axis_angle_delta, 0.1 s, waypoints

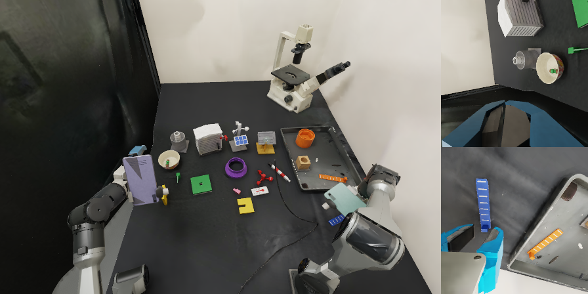R 256 -531 57, 12 -22 -97, 91 41 2, 38. L 330 258 268, 87 -16 -47, -47 8 -88, 48. Camera -112 -6 858, 66 1 -75, 1 -100 -1

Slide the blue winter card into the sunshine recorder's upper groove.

right position: -0.1 -0.2 0.1; rotation: -0.11 0.92 0.38 0.8; gripper: 3.9
left position: 0.0 0.0 0.0; rotation: -0.54 0.62 0.57 0.2; gripper: 4.9
